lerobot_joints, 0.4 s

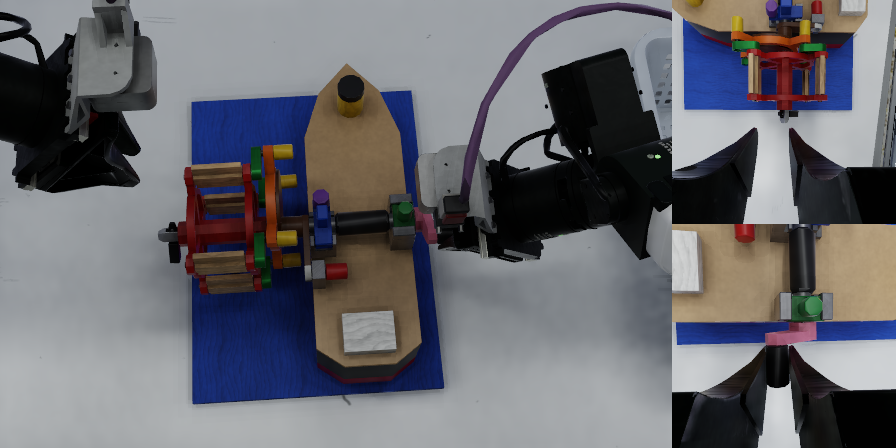R joints 19 90 64 -42 -47 -70, 288 -99 125, 2 77 -63, 98 10 15, 17. L joints -7 93 97 -81 47 72, 300 168 245, 7 -75 -66, -100 -9 0, 24. Camera 4 4 860, 37 0 -93, 2 -100 1
{"right_j1.pos": 19.2, "right_j2.pos": 89.6, "right_j3.pos": 64.5, "right_j4.pos": -41.8, "right_j5.pos": -46.5, "right_j6.pos": -70.5, "right_grip.pos": 20, "left_j1.pos": -6.9, "left_j2.pos": 93.3, "left_j3.pos": 97.3, "left_j4.pos": -80.6, "left_j5.pos": 46.7, "left_j6.pos": 71.9, "left_grip.pos": 28}

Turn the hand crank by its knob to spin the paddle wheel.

{"right_j1.pos": 19.2, "right_j2.pos": 89.6, "right_j3.pos": 64.5, "right_j4.pos": -41.8, "right_j5.pos": -46.5, "right_j6.pos": -70.6, "right_grip.pos": 17, "left_j1.pos": -6.4, "left_j2.pos": 93.5, "left_j3.pos": 98.4, "left_j4.pos": -81.5, "left_j5.pos": 48.0, "left_j6.pos": 72.2, "left_grip.pos": 28}
